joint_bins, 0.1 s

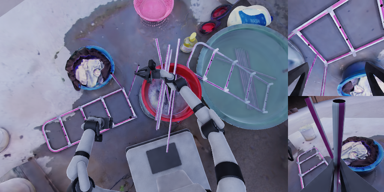R joints -36 13 -33 -53 42 0 -52, 624 7 417, 38 92 -12, 87 -40 -29, 8. L joints 58 152 50 -100 -60 -41 2, 429 291 274, 9 -4 -99, 39 92 0, 89. Camera 385 43 1384, 10 -4 -99, -30 -95 0

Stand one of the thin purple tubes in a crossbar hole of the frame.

126 130 120 119 126 129 134 0 128 128 128 128 128 128 128 253
